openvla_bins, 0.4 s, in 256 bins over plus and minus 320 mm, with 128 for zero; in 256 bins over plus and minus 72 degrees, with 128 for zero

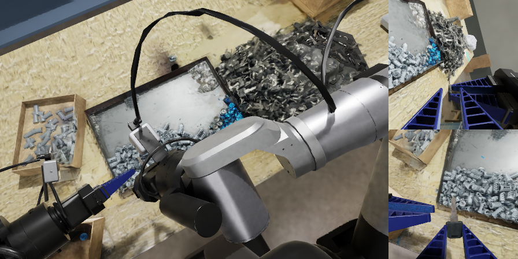R -100 92 554, -53 3 85, 70 -54 46, 21. L -141 93 541, 70 -54 46, 44 -17 -88, 24. Camera 757, 1 -29 -96

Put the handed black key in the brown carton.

128 128 128 128 128 128 0 130 126 130 128 128 128 63
